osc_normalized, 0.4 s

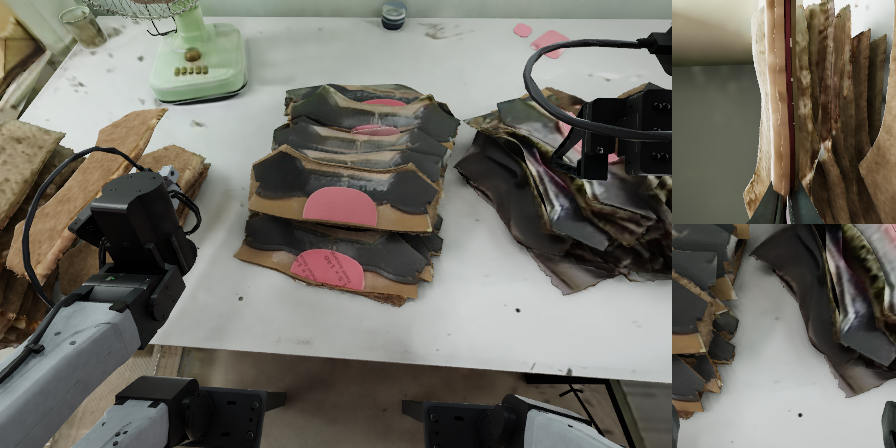R 280 -270 299, 47 1 -88, 1 -100 -1, 98. L 256 378 178, 42 89 -19, -6 -18 -98, 4. Camera 54 0 552, 47 5 -88, 6 -100 -2

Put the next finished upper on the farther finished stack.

[0.000, 0.000, 0.000, 0.000, 0.000, 0.000, -1.00, -0.054, 0.193, 0.420, 0.218, -0.048, 0.135, 1.00]
